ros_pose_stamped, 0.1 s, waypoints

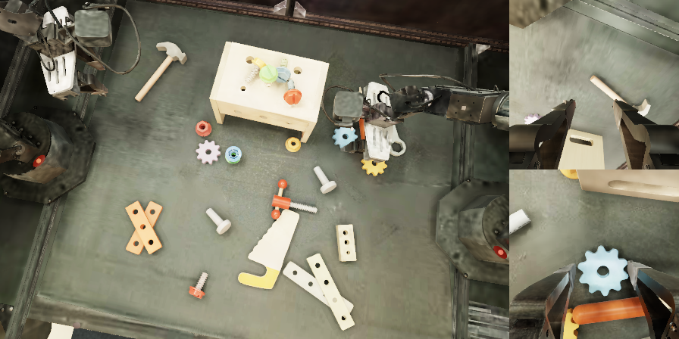R 152 -162 18, -5 41 -91, 100 10 -1, 54. L 152 341 115, 11 -29 -95, 94 35 0, 42. Camera -104 -7 695, 21 4 -98, 17 -99 0
right_pose: {position: {x: 0.1522, y: -0.1618, z: 0.0183}, orientation: {x: -0.658, y: -0.724, z: -0.138, w: 0.156}}
right_gripper: {position: 0.0544}
left_pose: {position: {x: 0.1524, y: 0.3413, z: 0.1154}, orientation: {x: 0.566, y: 0.810, z: -0.087, w: 0.127}}
left_gripper: {position: 0.0419}

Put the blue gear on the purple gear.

right_pose: {position: {x: 0.1509, y: -0.1661, z: 0.0123}, orientation: {x: -0.656, y: -0.725, z: -0.142, w: 0.151}}
right_gripper: {position: 0.0546}
left_pose: {position: {x: 0.1527, y: 0.3412, z: 0.1152}, orientation: {x: 0.568, y: 0.808, z: -0.083, w: 0.130}}
left_gripper: {position: 0.0416}
